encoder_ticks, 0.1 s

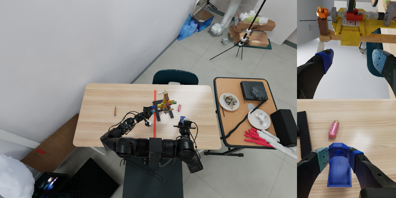R joints -16 26 -12 83 29 -11 8, 307 -235 96, 92 -7 -37, -7 -100 2, 26. L joints -22 -42 56 87 45 20 -17, 326 9 226, 57 -82 0, -3 -2 -100, 57. Camera -160 24 1328, 46 2 -89, 4 -100 0
1862,2340,1914,2992,2375,1922,2140,26,1800,1567,2683,3040,2564,2279,1855,57

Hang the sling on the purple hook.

1858,2335,1871,3022,2345,1926,2131,0,1800,1567,2683,3040,2564,2279,1855,57
